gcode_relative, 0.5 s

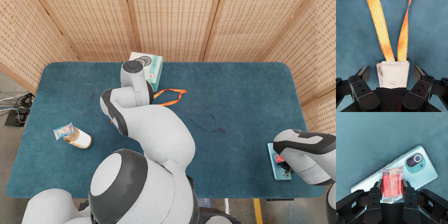R 324 -525 31, 0 0 -100, -90 43 0, 30. L 500 193 19, -9 17 -98, -88 -47 0, 77. Camera 166 -19 859, 37 3 -93, 10 -99 1

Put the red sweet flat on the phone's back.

T1 G91 G1 X-0.6 Y0.1 Z-0.5 A0.0 B0.0 C0.0 S15.4
T2 G91 G1 X0.1 Y-0.2 Z0.2 A0.0 B0.0 C0.0 S76.9
